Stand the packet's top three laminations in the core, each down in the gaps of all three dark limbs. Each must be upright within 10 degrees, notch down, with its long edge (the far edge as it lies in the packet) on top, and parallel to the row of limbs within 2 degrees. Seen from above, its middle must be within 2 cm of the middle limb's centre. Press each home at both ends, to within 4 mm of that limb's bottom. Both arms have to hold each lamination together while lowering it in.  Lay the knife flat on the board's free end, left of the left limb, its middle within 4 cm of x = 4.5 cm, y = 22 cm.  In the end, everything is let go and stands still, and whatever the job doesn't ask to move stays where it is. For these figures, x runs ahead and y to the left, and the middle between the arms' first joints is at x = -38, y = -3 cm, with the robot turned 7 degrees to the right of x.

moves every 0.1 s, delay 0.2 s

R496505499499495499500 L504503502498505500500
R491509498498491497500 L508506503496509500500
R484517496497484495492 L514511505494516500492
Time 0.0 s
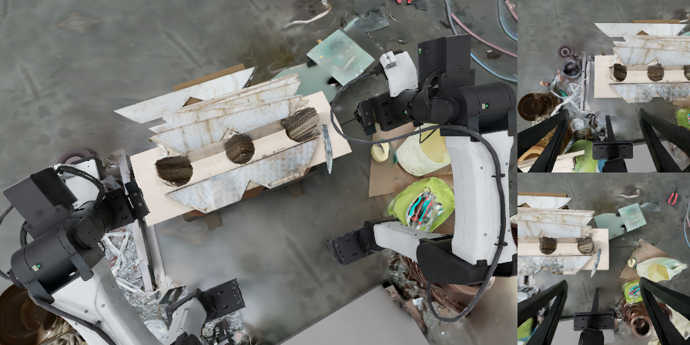C575 R564647325485588546592496538098 L427648274485589543593498536098

R479521495496478493492 L519514507492521500492
R477524496496475492490 L522516508492525500491
R477524497496473492494 L522516509491526499495
R476525497496473492492 L523516509492527499492
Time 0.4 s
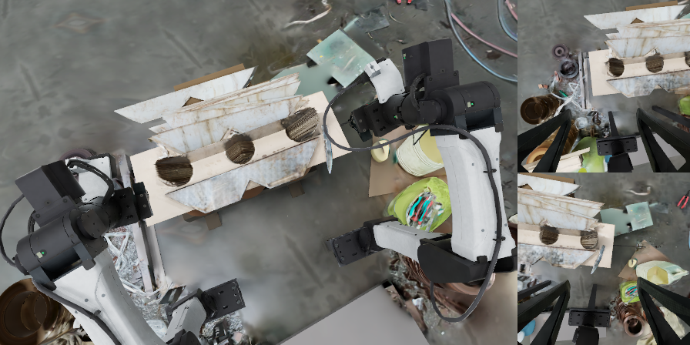C575 R559653323483591538584493554088 L431653276491592537598501521088

R476525496496472493495 L524515510492528499494
R475525496496472493492 L525514510493528499492
R475526496496472493494 L525515509493528498495
R475527496496472493492 L524514510493527498492
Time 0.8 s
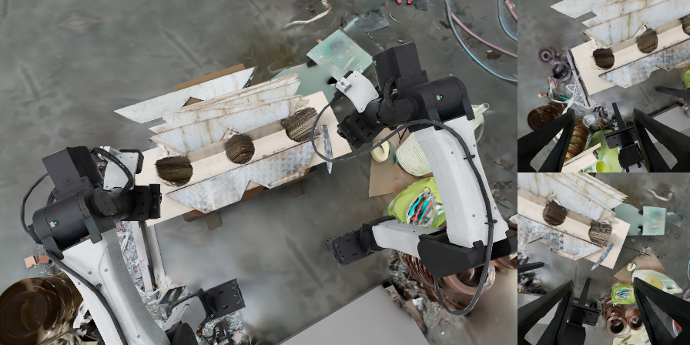C575 R552661322482594528566491574079 L438659278501596527600501495078

R475528495496472493495 L524515510493527498494
R476528495496473493492 L524515511493527498492
R476529496496473493494 L523513511494527498495
R477530496495473492492 L523513511494527498492
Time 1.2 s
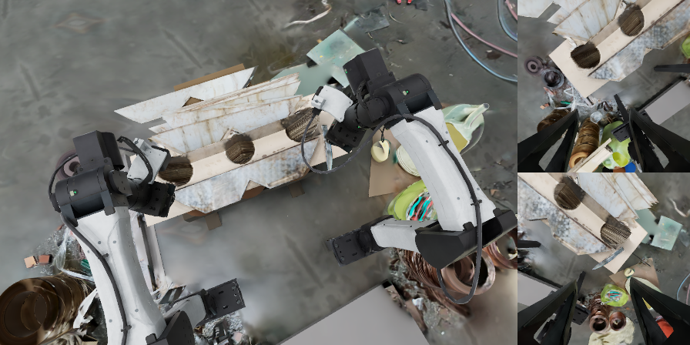C575 R544670320483597518543491590069 L445665281508599515595498469068

R477532496495472492495 L522512512494527498494
R477534497496472492492 L522512513495527498492
R478535497496473492494 L521511514495527498494
R478536497496473492492 L521511515495526498492
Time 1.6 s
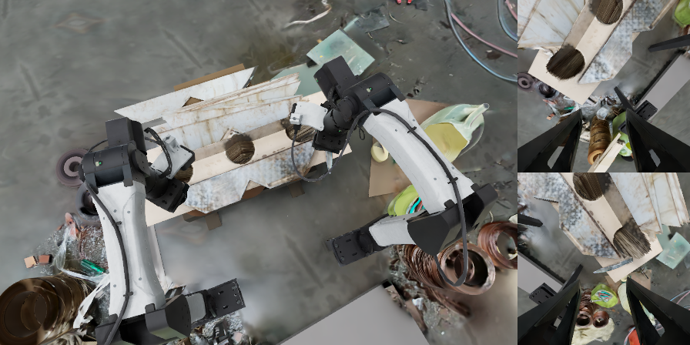C575 R536680319486599507517495598059 L452672284512599501583491446058

R478538498496473491495 L520512516495526499494
R486527499498480494500 L513507512498519499500
R487528499498481494495 L511507511498518499494
R486531500498481494495 L511507512498518499494
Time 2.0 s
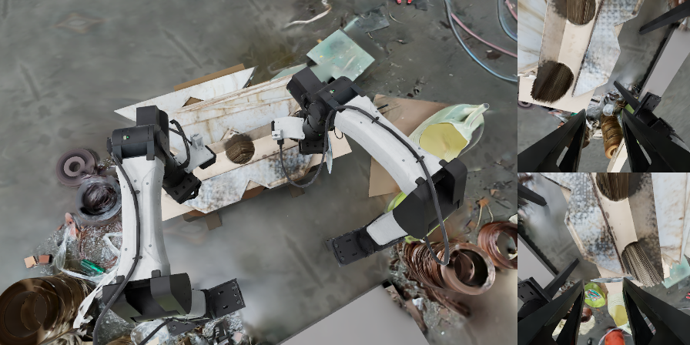C575 R529691318493600499492500600052 L459679287513598489567483428050

R485531500497482494500 L512508513498517499500
R487534500497484494500 L512511513497517499494
R488532502499486495500 L510509513498515499494
R489531502499487496500 L509509513498514499500
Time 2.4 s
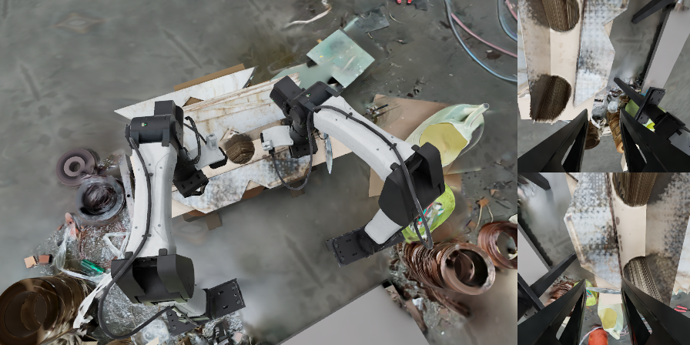C575 R524700318497600495476504597048 L462683289512598482555478420042

R492528500498489495500 L508507511499512499500
R494523500498490496500 L507505510500510499500
R495519500499492497500 L505504510501508500500
R496515501500494498500 L504504511501507500500
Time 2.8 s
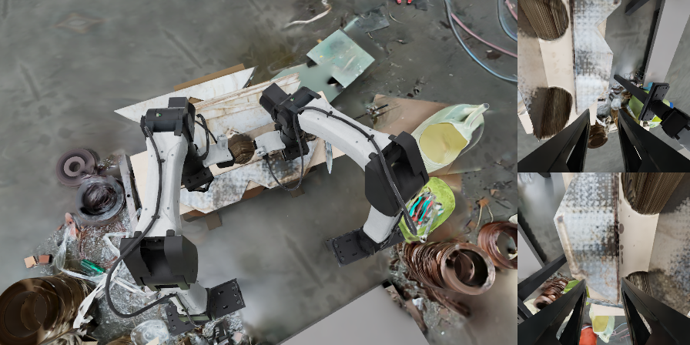C575 R521708319501600493467507594048 L465687291510597476546474415040

R497513501500496499500 L503504512501506500500
R498514500500496498500 L503504512502505499500
R498514500499496498500 L503503512502504499500
R498515499499496498500 L504503512502504499500
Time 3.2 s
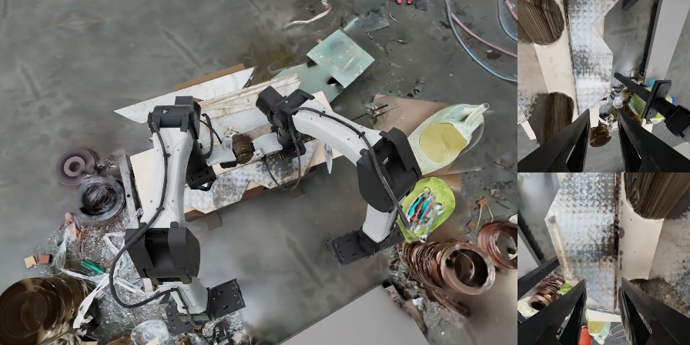C575 R520711320501600494465506593048 L465690292508596474542473413040

R498514499499497498500 L504504512502504499500
R499510498500497498500 L503502511502504499500
R499508498500497498500 L502499509503503499500
R500506498500497498500 L502497509504503499500
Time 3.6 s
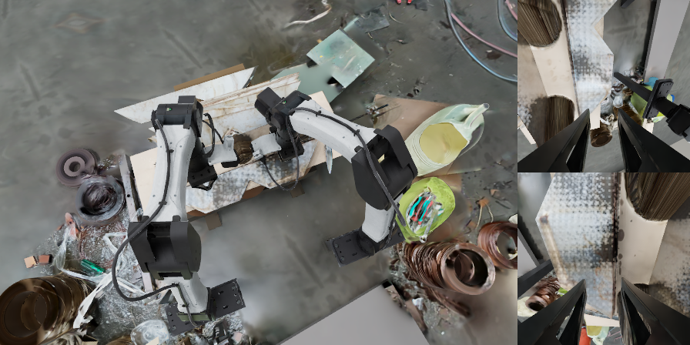C575 R519714320502600494464506593048 L466692293508596472540471413040

R500506498 L502497508503502499500
R500506498 L502497508503502499500
R500506498 L502497508503502499500
R500505498 L502498506503502500500
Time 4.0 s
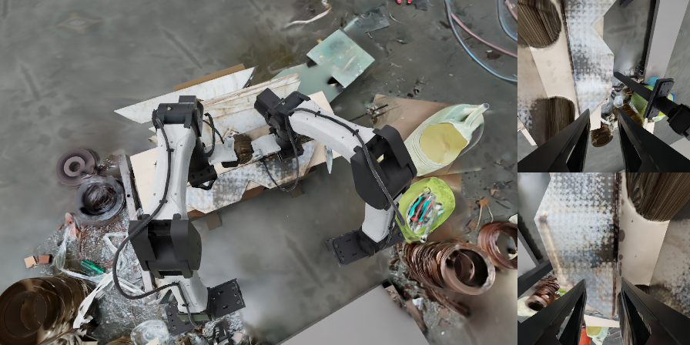C575 R519714320502600494463506593048 L466692294508596472539471413040

R500503499 L502499504
L502500502
hold
hold
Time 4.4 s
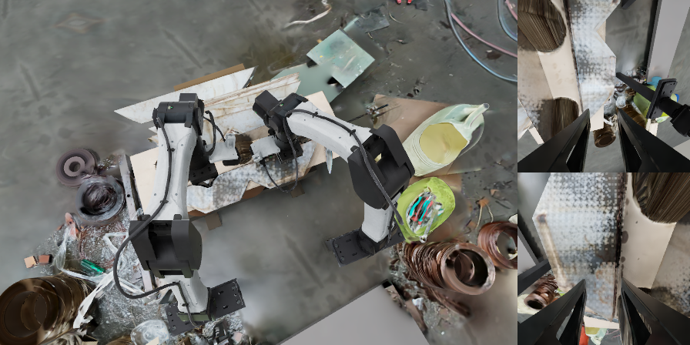C575 R519715320503600494461507592048 L466691295508596474538473411040

hold
R500504499 L502497503501499500500
R501507499499501500500 L503494504502499501500
R502506498 L503494503
R501507499 L502497501
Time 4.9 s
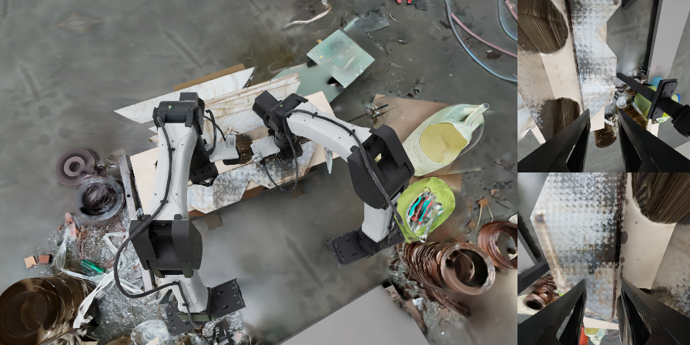C575 R519716320503600494461507592048 L467690296508597476537475411040

R500506500
R500505500
R501506500
R501507500
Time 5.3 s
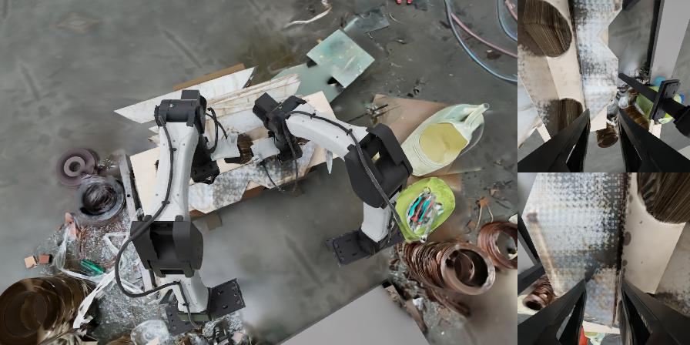C575 R519719319504600493461508592048 L467690297507597477536476410040

R501505500
R501504499
R501503499
R501503499
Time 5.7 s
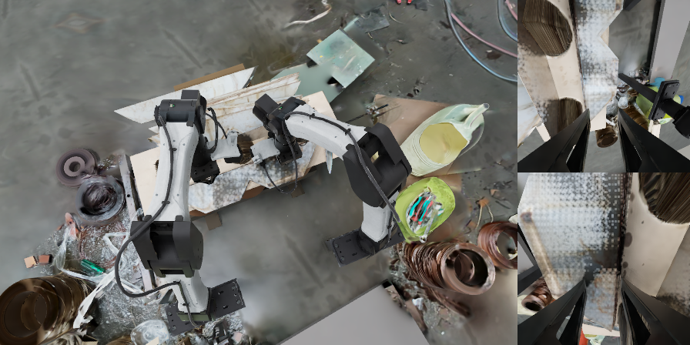C575 R519720320504600494461507592048 L467690297507597477538476411040

R501503499
R501503499
R502503499
R502503500
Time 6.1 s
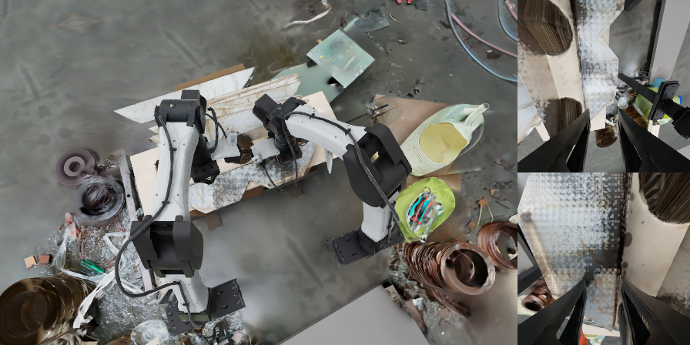C575 R519720320504600494461507592048 L467690297507597477538476411040

R502503499
R501503499
R502503499
R502503499
R502503499
R501501500
R500499500
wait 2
R500499500500501500464
R500498500500501500464
R500497501500501500480
R502495499
R501493499
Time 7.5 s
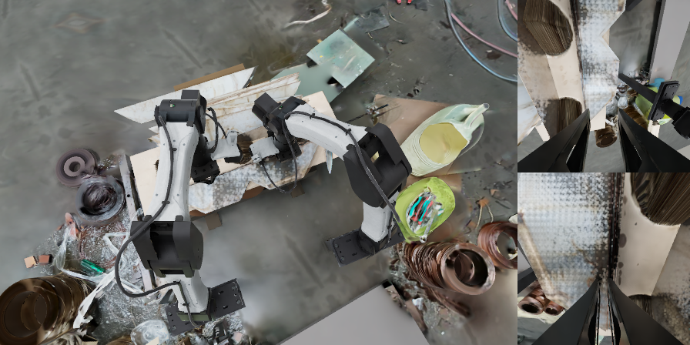C575 R518719321502600496461505592013 L467690297507597477538476411040

R501490500
R500485502
R497479505
R494476508
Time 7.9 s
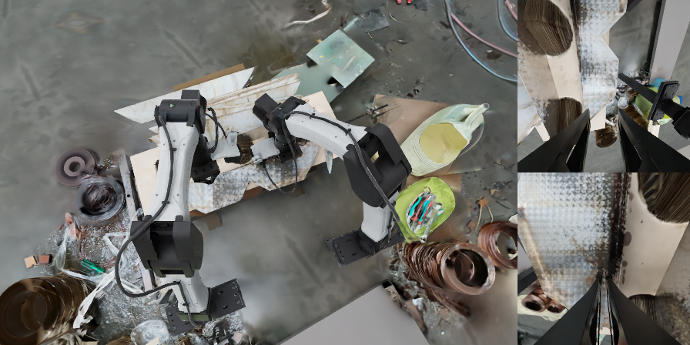C575 R520719319505600493461509592012 L467690297507597477538476411040

R493475509503501503500
R495478505504501504500
R496480500505502504500
R500481486510503506540
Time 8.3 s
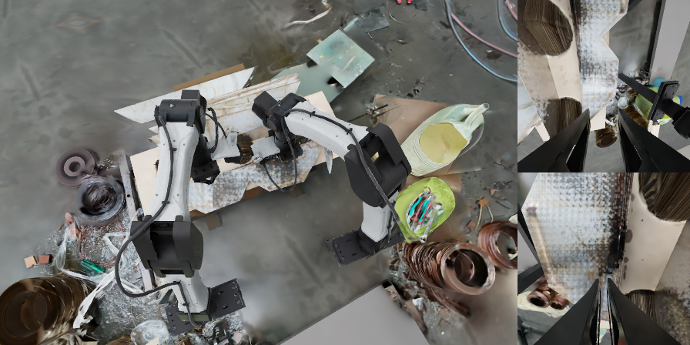C575 R520716319506599492461510592012 L467690297507597477538476411040

R505482472514504507540
R504480477512504506540
R504482480512506506540
R505488483512507505537
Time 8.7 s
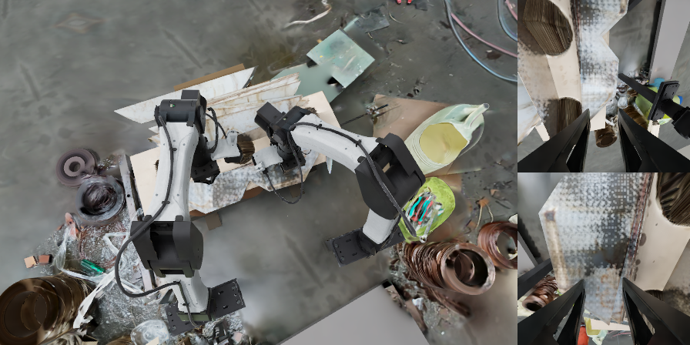C575 R521715311502600499461501592061 L467690297507597477538476411040

R507489478511507504518
R503487488509506504505
R501488494508506505500
R501491496507505504500
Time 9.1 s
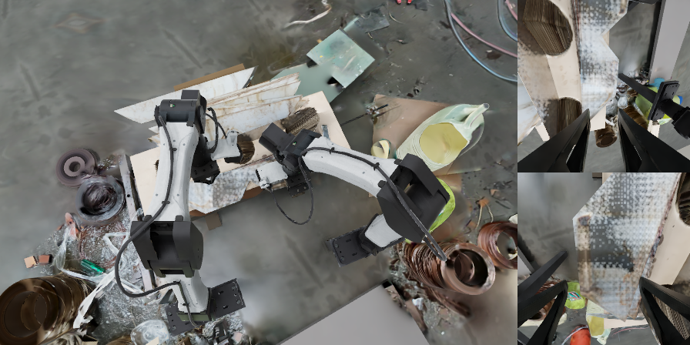C575 R523716304499600508463492593097 L467690297507597477538476411040

R500495497506504504500
R498496501505504504500
R498496503504503503500
R498496503503503503500
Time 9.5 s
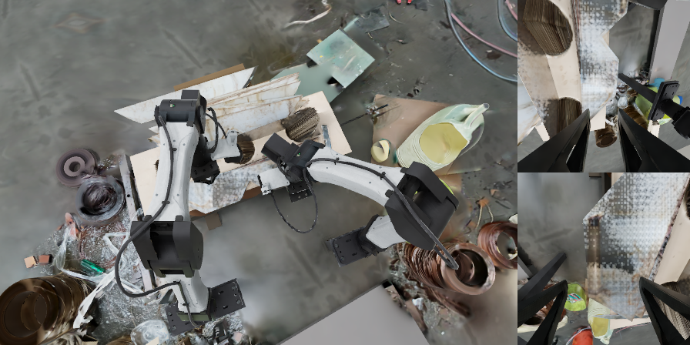C575 R524718302498599512466488593097 L467690297507597477538476411040

R497497503503502503500
R497498502502502502500
R498499502502502502500
R498497502502502502500
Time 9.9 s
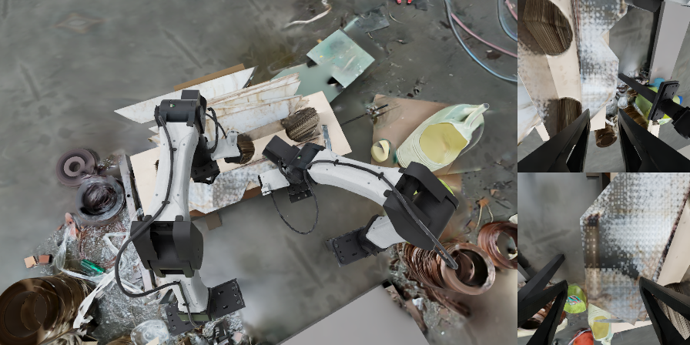C575 R524719302497599513466487593097 L467690297507597477538476411040

R499496501
R498495502
R498494503
R498494502
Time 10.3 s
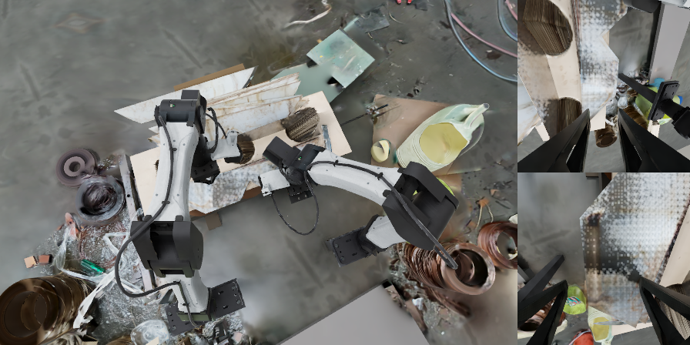C575 R524720302497599514467486593097 L467690297507597477538476411040

R498494502
R497494502
R497495502
R497495502
R497495502
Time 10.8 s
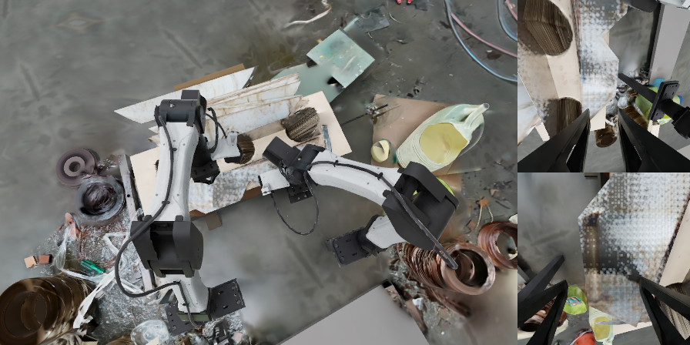C575 R524720302497599514468486594097 L467690297507597477538476411040

R497495502
R498496502
R498497502
R498498502
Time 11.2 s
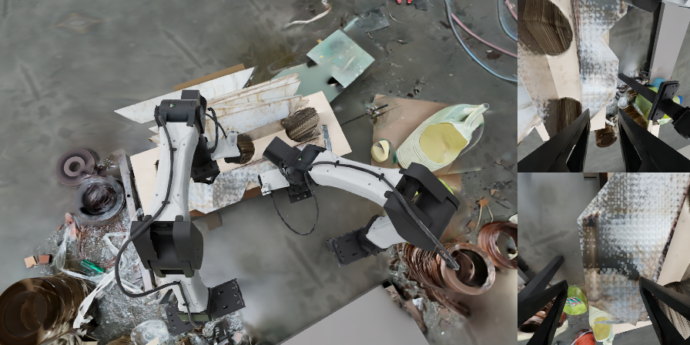C575 R524720303496599515468485594097 L467690297507597477538476411040

R498498501
R499498501
R499499501
hold
hold
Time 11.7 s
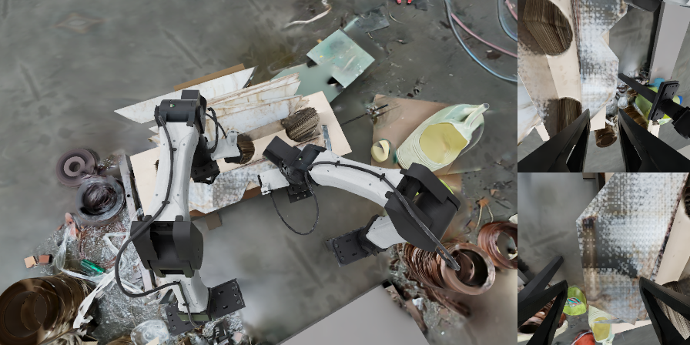C575 R523719303496599515468484594097 L467690297507597477538476411040

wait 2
R500501506
R500502511500501499500
R501503513
R503506512
R505509511498501497500
R504509509498500497500
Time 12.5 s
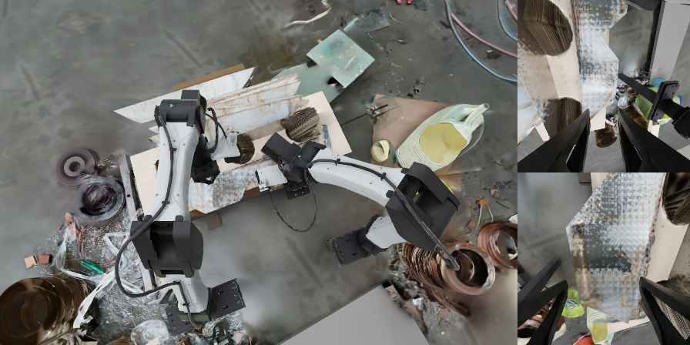C575 R521717306494598517469482594097 L467690297507597477538476411040

R504508507498500497500
R504508506498500497500
R504509505497500497500
R505509505497500497500
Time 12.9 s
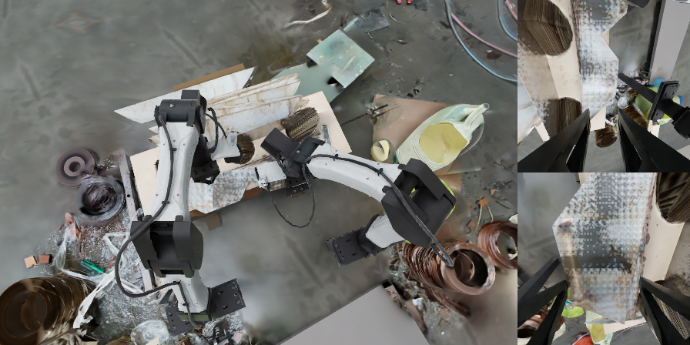C575 R521717308494598517469482593097 L467690297507597477538476411040

R505510504495500497500
R505510503494500497500
R504510502493500497500
R503510501492500497500
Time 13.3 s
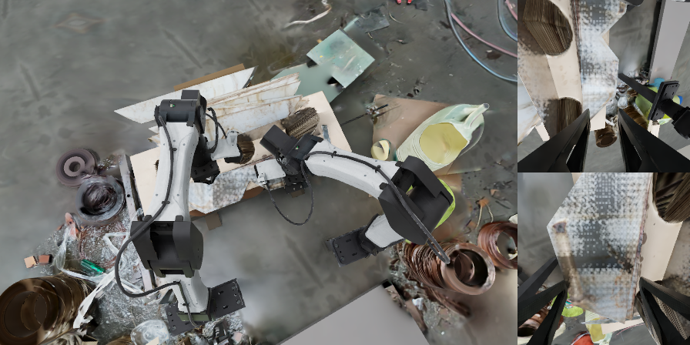C575 R521718310495599516470483594097 L467690297507597477538476411040

R502510500491500497500
R502509500491500498500
R502509499492500499500
R502509499494500500500
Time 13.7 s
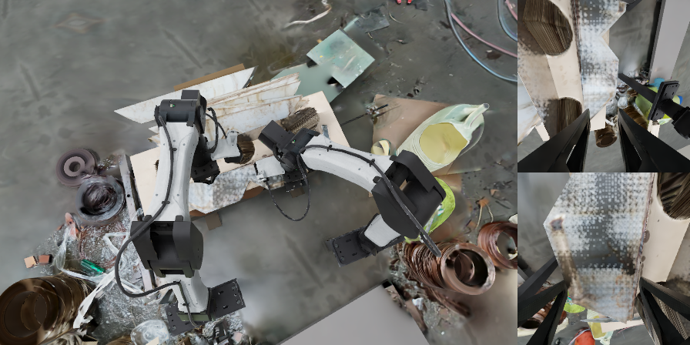C575 R521718310499599511469489595097 L467690297507597477538476411040

R502509498495499500500
R502509498496499499500
R503509498496500499500
R502507499496500499500
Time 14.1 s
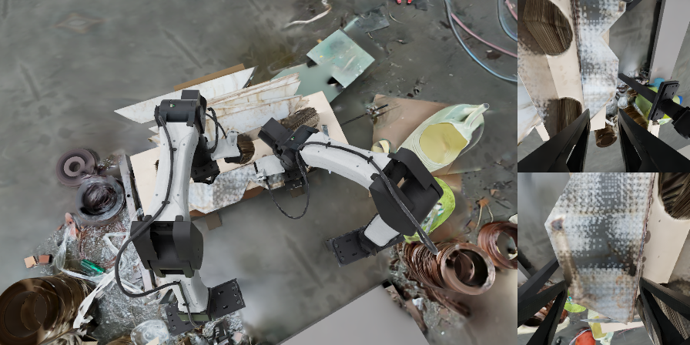C575 R521718310499600509469491595097 L467690297507597477538476411040

R501504499
hold
hold
hold
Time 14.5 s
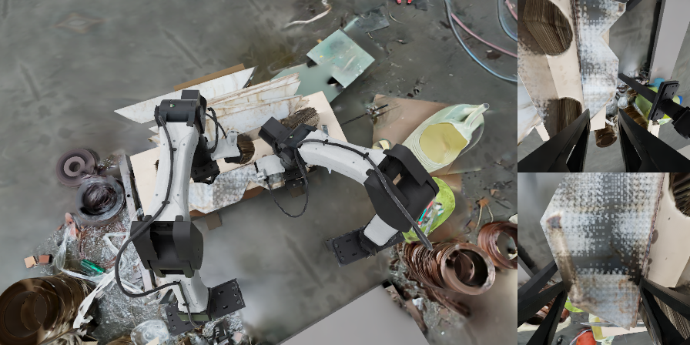C575 R522720310499600506469494595097 L467690297507597477538476411040

hold
R501501499500500500489
R501501499500500500489
R501501499500500500492
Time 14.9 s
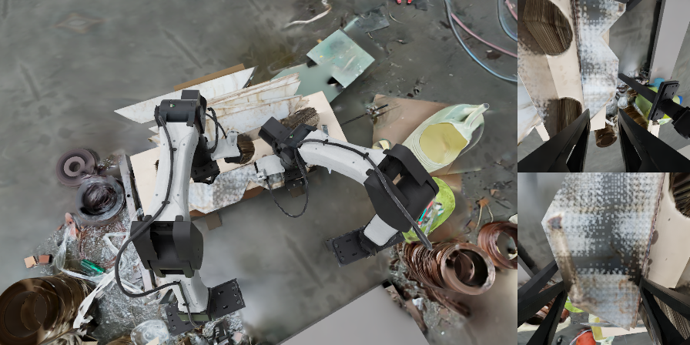C575 R522720310499600506469494595095 L467690297507597477538476411040

R501501499500500500492
R501501500500500500492
hold
hold
hold
hold
R501501499
R501501499
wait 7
R501493500502499500476
R500485500503498501490
R499478501509498504490
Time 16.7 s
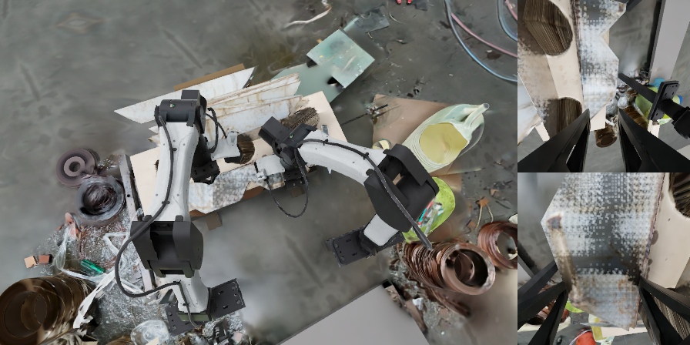C575 R522720310499600506469494595095 L467690297507597477538476411040

R499471501515499506490
R497466503522499509490
R492465506527500512490
R494468506527500512490
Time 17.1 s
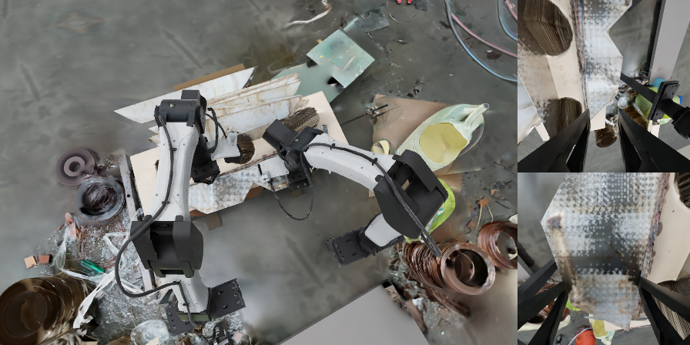C575 R524716309497599514468486594095 L467690297507597477538476411040

R497472507527502511490
R499476509527502511490
R500477510528502511490
R501478511528503510490
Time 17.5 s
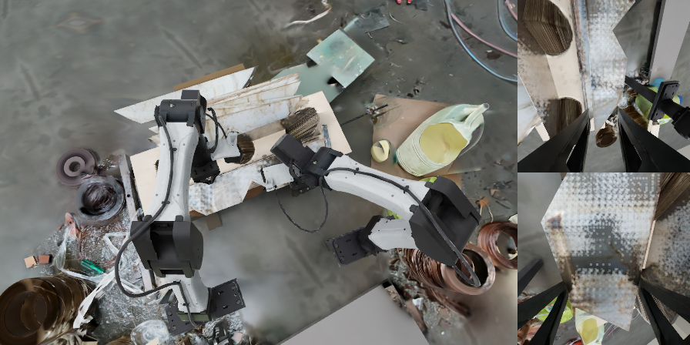C575 R523711310484591538468459585095 L467690297507597477538476411040

R501479512528502510490
R502480511529502510490
R503482509529502509490
R504483506528502509490
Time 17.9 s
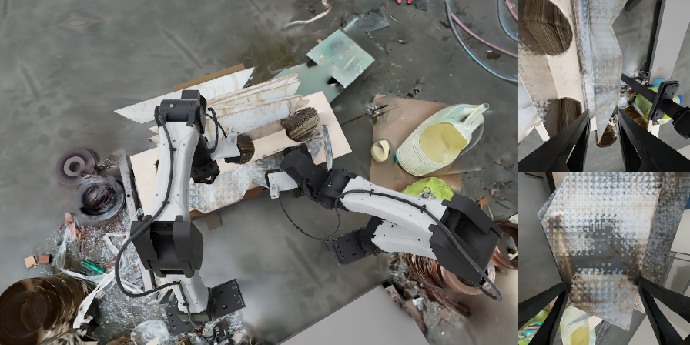C575 R524710312474576560474435571095 L467690297507597477538476411040

R505484505527503509490
R505484502526503509490
R505484500525504508490
R505487500517505505490 L501505499498500499500
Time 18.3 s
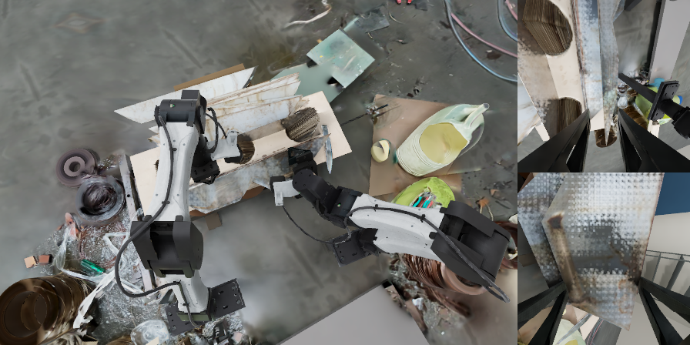C575 R524709312465553577481415550095 L467690297507597477538476411039

R505491502509505501490 L501510497497500498500
R503488504506505502490 L501511497496500498500
R501488503504504504490 L502511499496500498500
R499488503504504504490 L502512501497500497500
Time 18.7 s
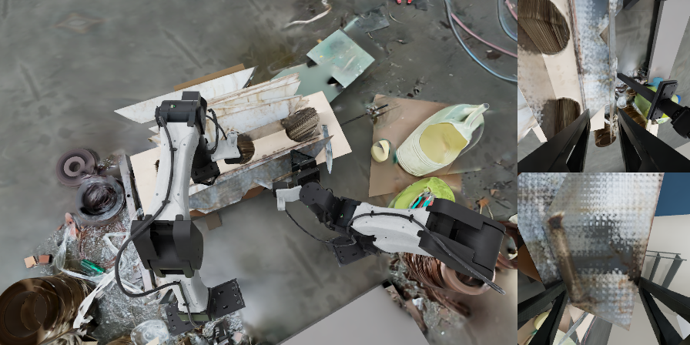C575 R526708312465544583482410540095 L467691295507596474538474412039

R499488503504504505490 L502515500496500497500
R498489502503503505490 L503517500495500496500
R498492502502502504490 L503516501495500496500
R498494501501501504490 L504516502496501496500
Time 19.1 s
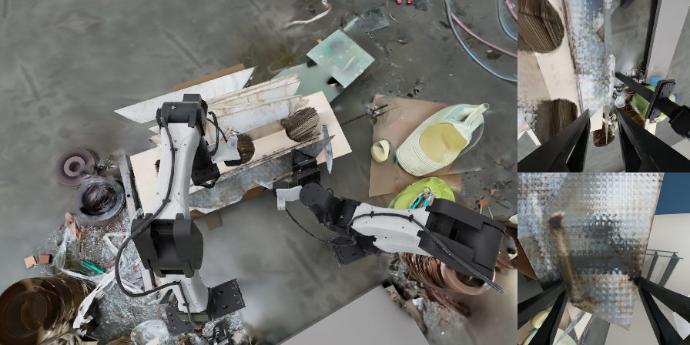C575 R526707312467541585483409538095 L467692294507596473538472412039

R497494501500501504490 L503518502496501497500
R498496500 L503517502497501497500
R498497500 L503515502497500497500
R498498500 L502513503497500497500
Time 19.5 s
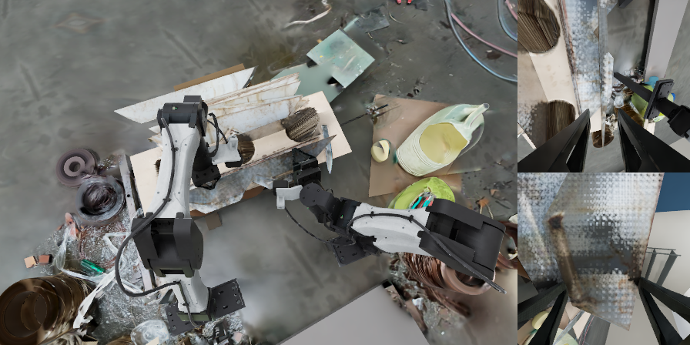C575 R526706312467540586486408537095 L468693293508595471538470412039

R498499500 L502512503497500497500
R498499500 L502512504498500497461
R498498501 L503512504498500497461
R498498501 L502510503498501498486
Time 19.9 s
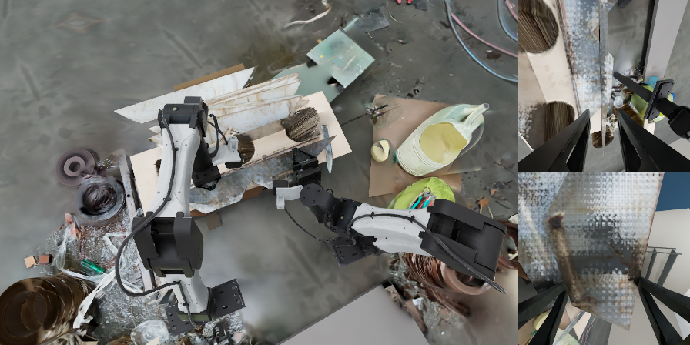C575 R526706312467540586487408537095 L468694293509595471538470413014

R497497501 L502507502
R496496501 L501505501
R496495501 L501503501
R496496501 L501502501
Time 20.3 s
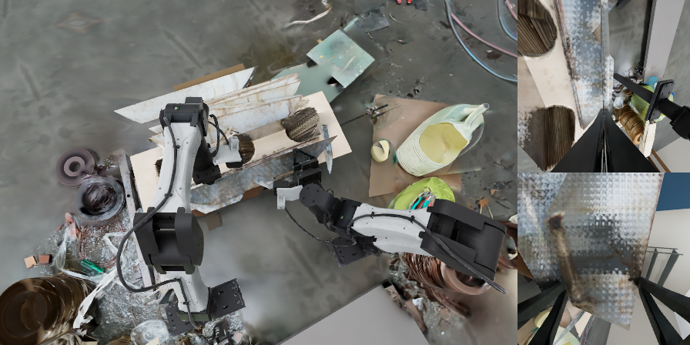C575 R527707312468541585485409538095 L468696294510595469536468412002

R496496501 L500502500
R496496501
R496496501
R496496501
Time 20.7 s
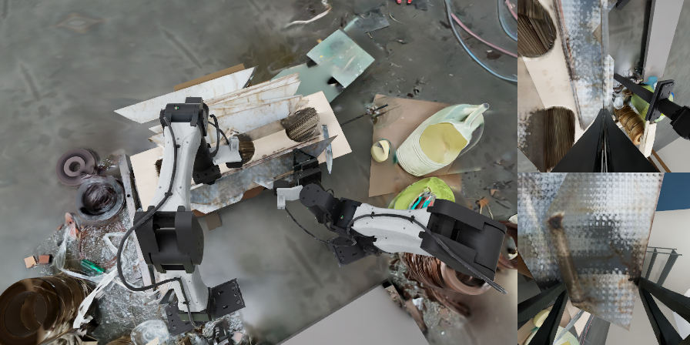C575 R527706312468541586484409537095 L468696294510595469536467413002

R496496501
R496496501
R497496501
R497497501
R497497501
R497497500
R497498500
R497497500
R497497500
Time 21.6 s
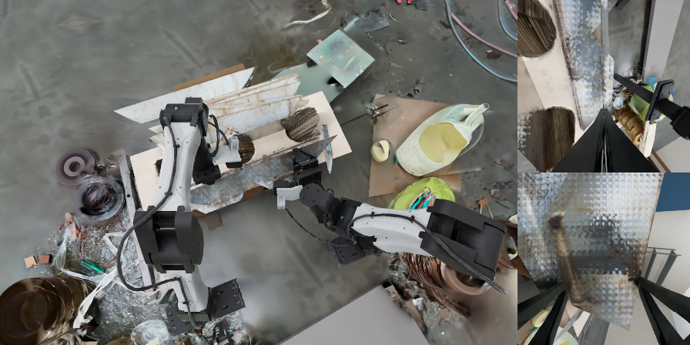C575 R526706312468540586484409537095 L468696294510594469536467413002

R497497500
R497498500
R497498500
R497498500
R497498500
R498498500
R498498500 L500500501500499500518
R498498501 L500500501500499500519
L500499500499500500513
R513518495499499489490 L500496498
R517523494499499486490 L500496500
R517522495499499486490 L500496500
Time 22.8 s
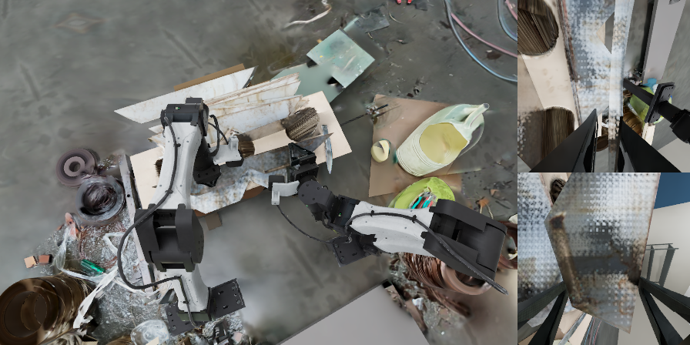C575 R521700314463535586498407536095 L468698294510594469539467414020

R515519496500499487490 L500499500
R510511498501500491490 L500502499
R506505500501500494490 L500502499
R505503501501501496490 L500501498
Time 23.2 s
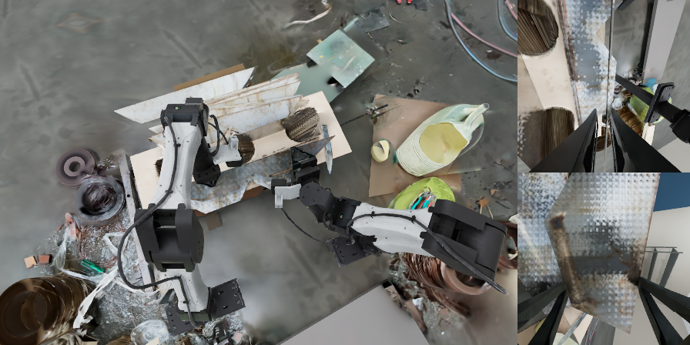C575 R524705312464539585489408538095 L468698294510594469539467414020

R504502501 L500500498
R503501501 L500500498
R503500501 L500500498
R502500501 L500500498501502499480
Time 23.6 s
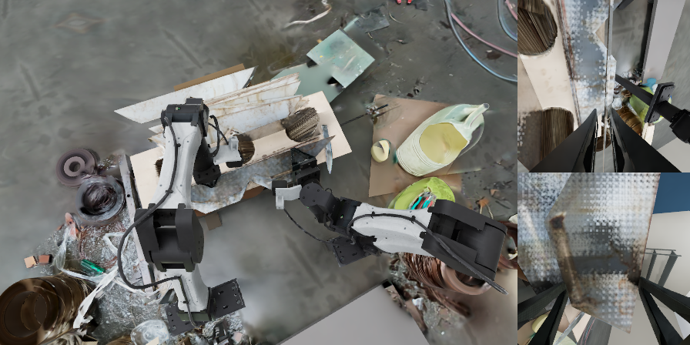C575 R525705312465540585486408537095 L468698294510594468539467414020

L500499498501502500480
L500498499501501500496
L498496501
L498496501
